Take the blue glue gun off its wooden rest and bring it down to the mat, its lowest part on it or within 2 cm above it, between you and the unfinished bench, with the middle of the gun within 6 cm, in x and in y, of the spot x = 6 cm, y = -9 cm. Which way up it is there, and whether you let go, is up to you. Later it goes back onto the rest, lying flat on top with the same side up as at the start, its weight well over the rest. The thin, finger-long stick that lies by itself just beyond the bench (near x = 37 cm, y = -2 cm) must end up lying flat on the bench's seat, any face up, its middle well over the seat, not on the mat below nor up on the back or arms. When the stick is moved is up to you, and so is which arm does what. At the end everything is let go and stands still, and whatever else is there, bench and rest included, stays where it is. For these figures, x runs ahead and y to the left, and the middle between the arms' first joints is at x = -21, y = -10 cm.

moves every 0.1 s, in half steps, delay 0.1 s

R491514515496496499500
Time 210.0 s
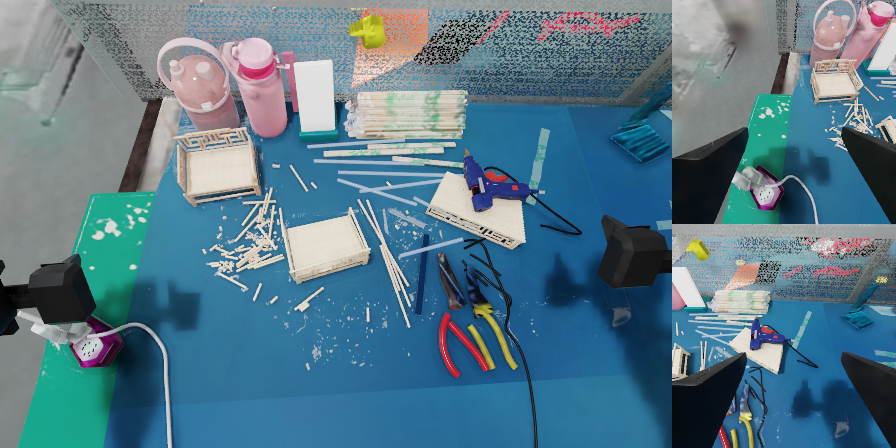C568 R593612299494563578600501507087 L411618286493569572600500509086

R481528527492492497500
R468546547487488496500
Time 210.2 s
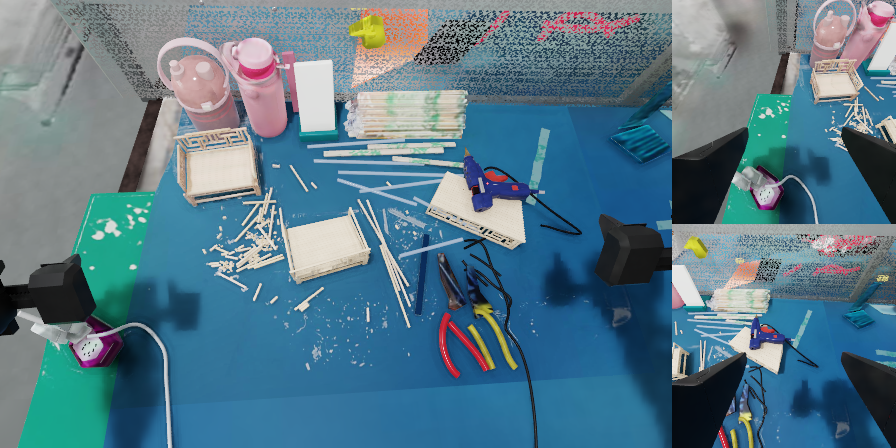C568 R592614300494564576600501507087 L411618286493569572600500509086

R462558561483484495500
R458564568481482495500
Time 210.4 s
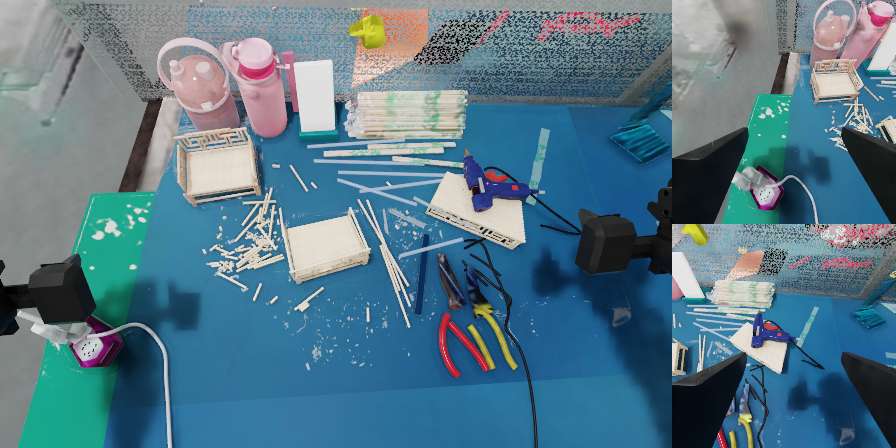C568 R589620305492568572599500512087 L411618286493569572600501509086

R456564568481482493500
R454566569481482493500
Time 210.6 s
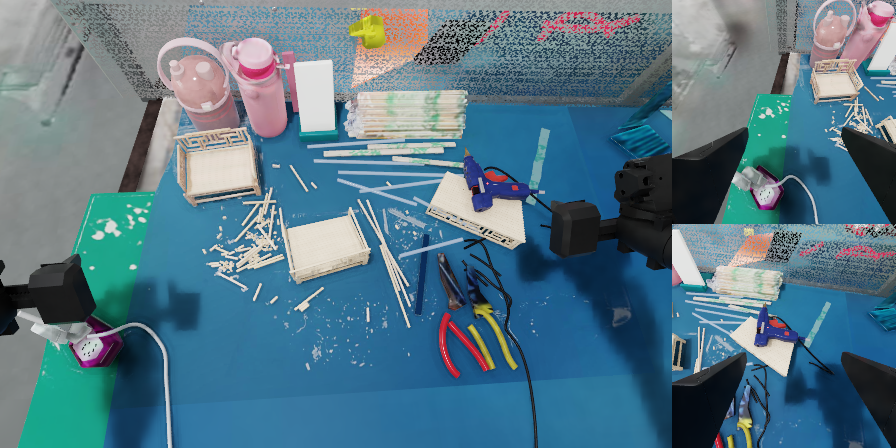C568 R585626312489574567598499518087 L411618286493569572600501509086

R454566569481482495500
R456568570481482495500
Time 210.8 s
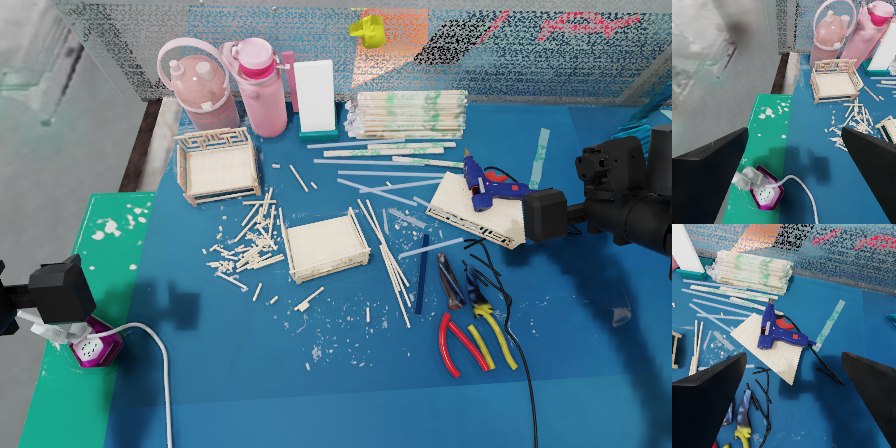C568 R580633319487578560597498524087 L411618286493569572600501509086

R456566570481482495500
R456564568481482493500
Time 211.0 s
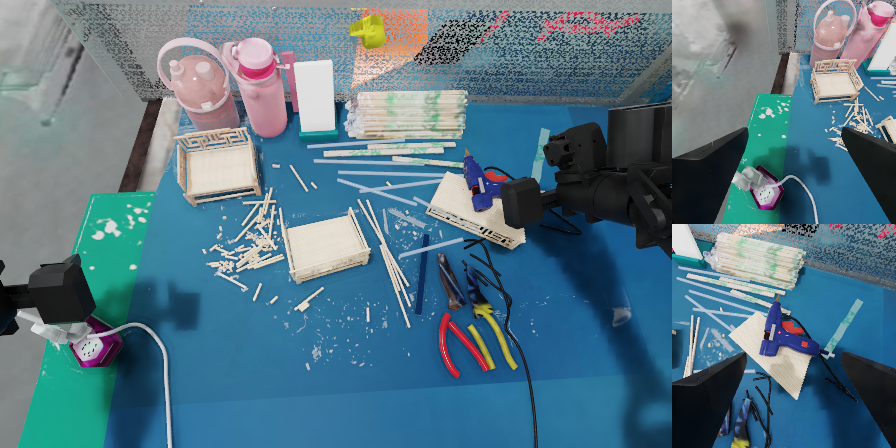C568 R576641326484583554595498530087 L411618286493569572600501509086

R459564566481484495500
R465552553485486495500
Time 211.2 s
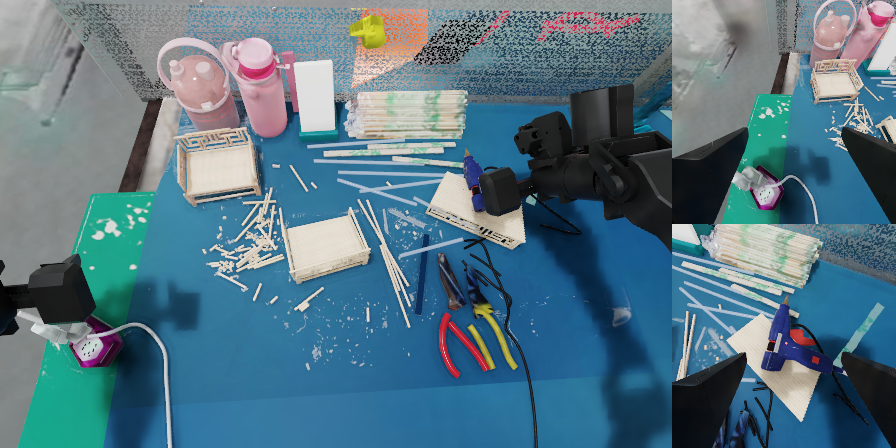C568 R571647332483587547593499536087 L411618286493569572600501509086

R473538540488488496500
R486518522496494497500
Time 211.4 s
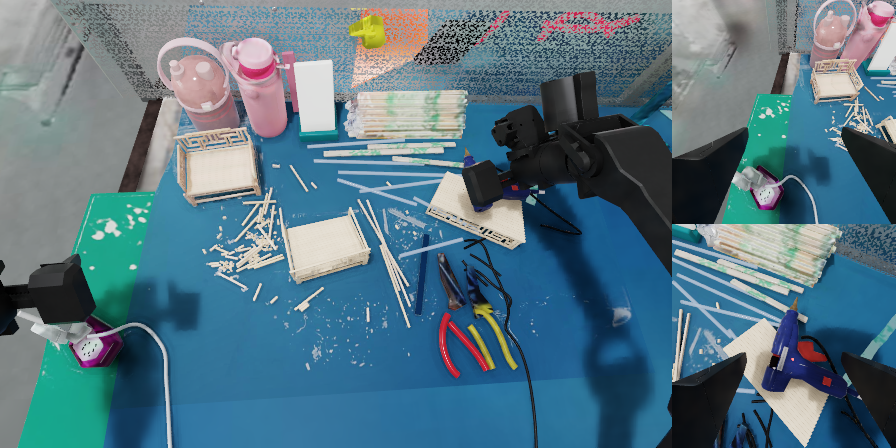C568 R568653337482590541592500540087 L411618286493569572600501509086

R497504508
hold
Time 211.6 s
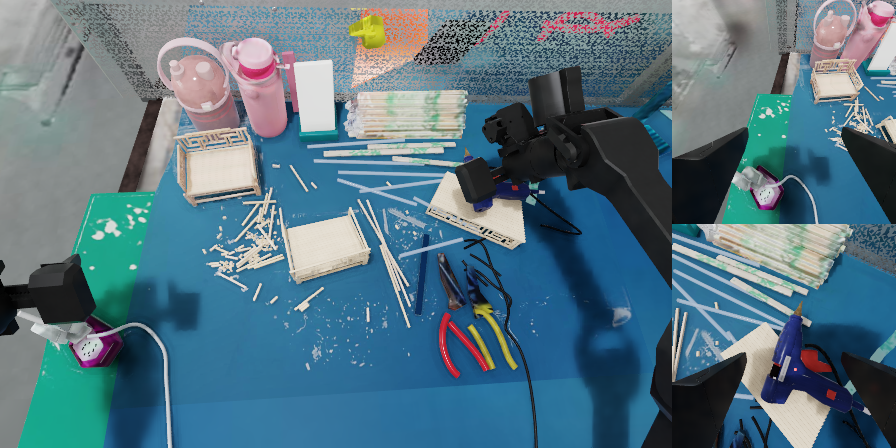C568 R567655339482590539591499542087 L411618286493569572600501509086

hold
hold
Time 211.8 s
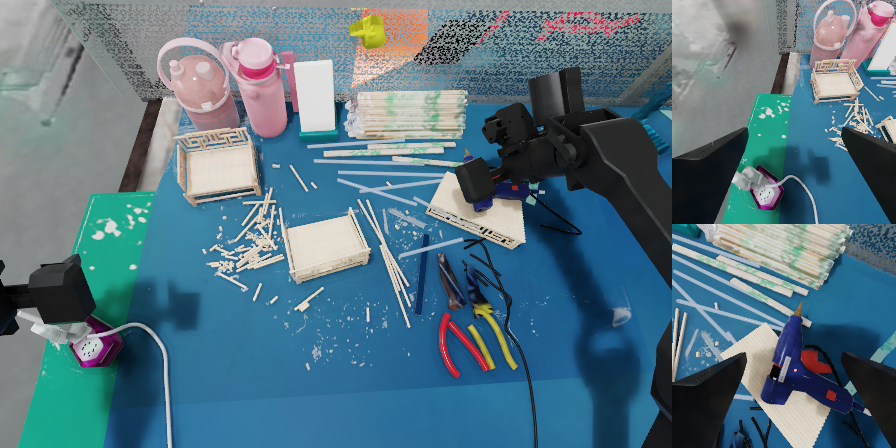C568 R567655339482590540591499542087 L411618286493569572600501509086

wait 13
R494512513500500500490
R488524524498500500490
R485534532498500502487
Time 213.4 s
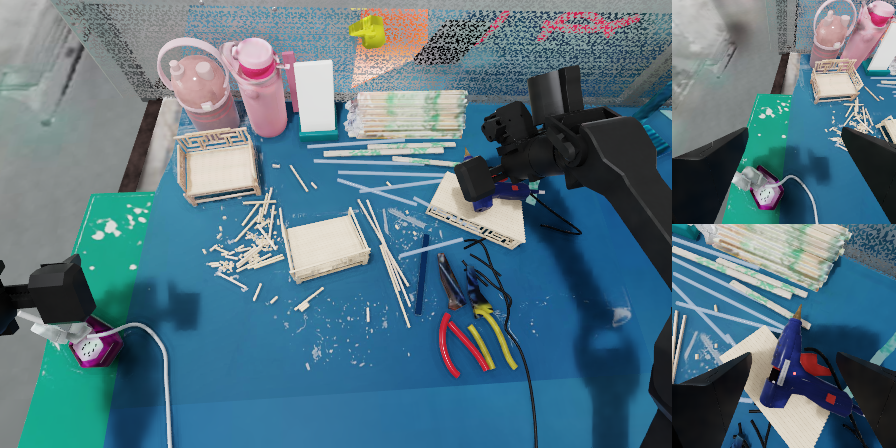C568 R566656341482590540591499542076 L411618286493569572600501509086

R483536532500500502489
R490536523500500500486
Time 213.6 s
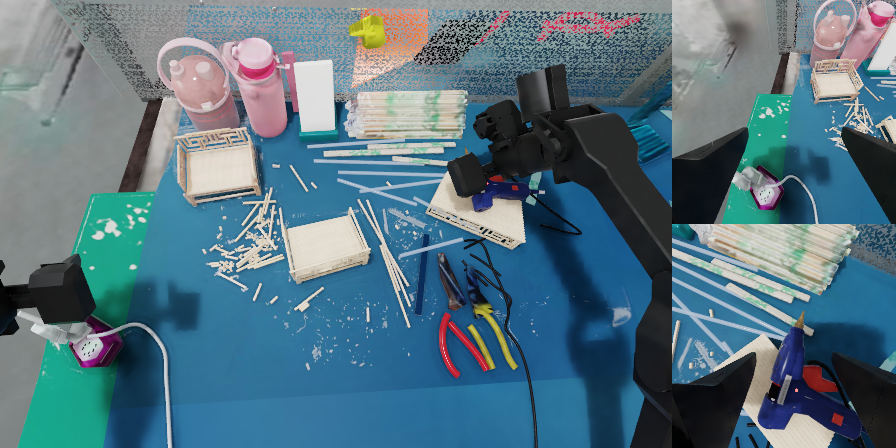C568 R565659344482590539591500542063 L411618286493569572600501509086

R494534513
R497530506500500500487
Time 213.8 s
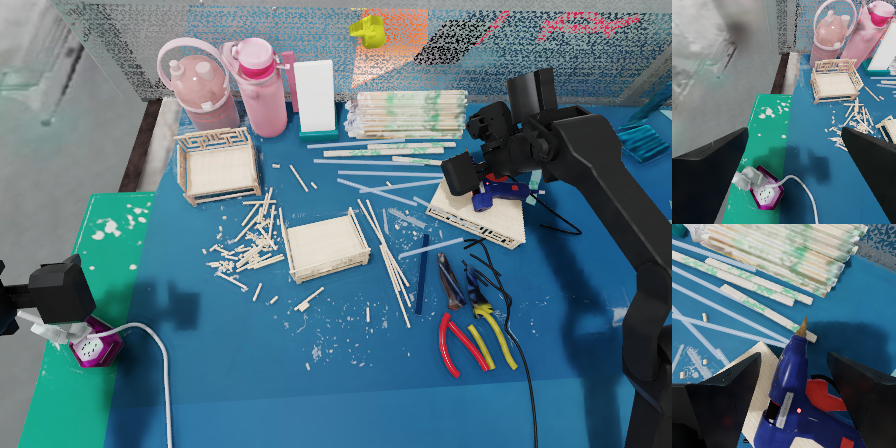C568 R564663346482590539591500542055 L411618286493569572600501509086

R498532502
R500522500498500500477
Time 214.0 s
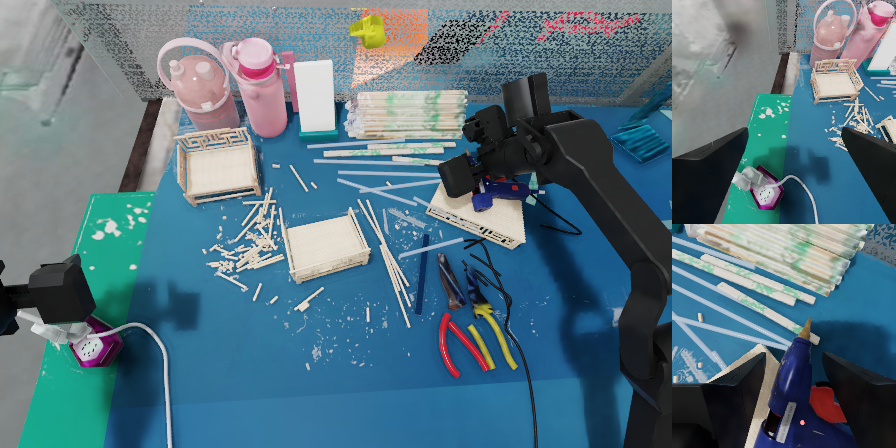C568 R563666346482590539591500542046 L411618286493569572600501509086

R500508500498500500487
R500500502500500500463
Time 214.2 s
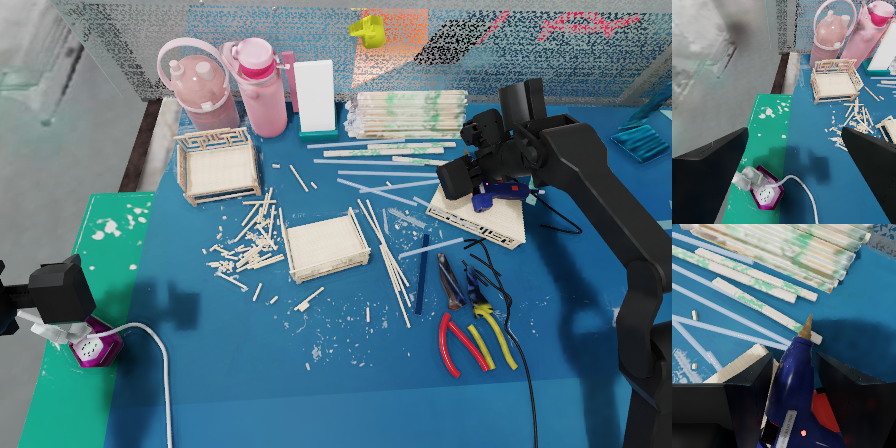C568 R563668346482590539591500542034 L411618286493569572600501509086

R500500500500500500470
R502502498500500500472
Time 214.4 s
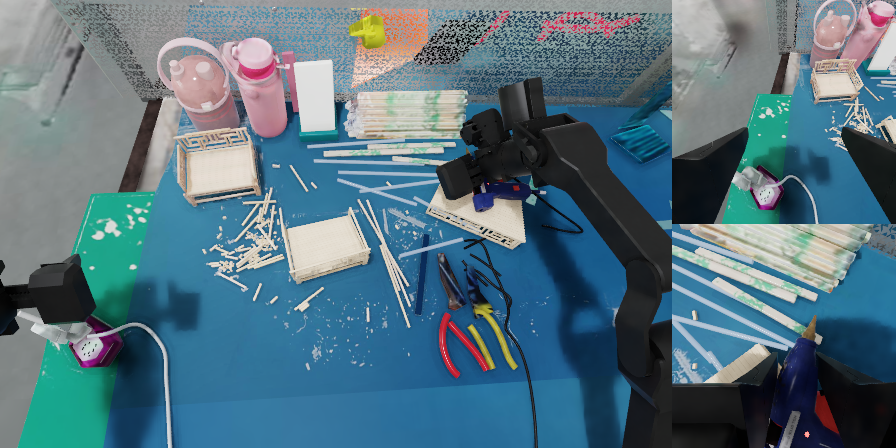C568 R563668346482590539591500542029 L411618286493569572600501509086

R500500500500500500472
R500484500500500502472
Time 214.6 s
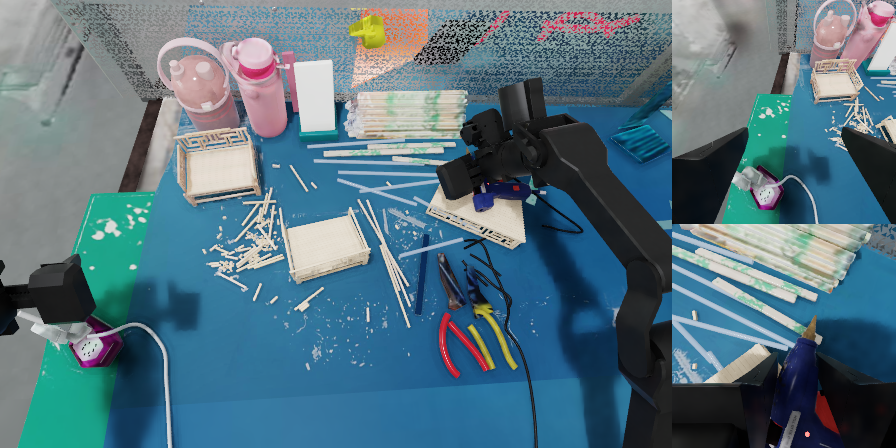C568 R563668346482590539591500542029 L411618286493569572600501509086

R500464500
R500454500
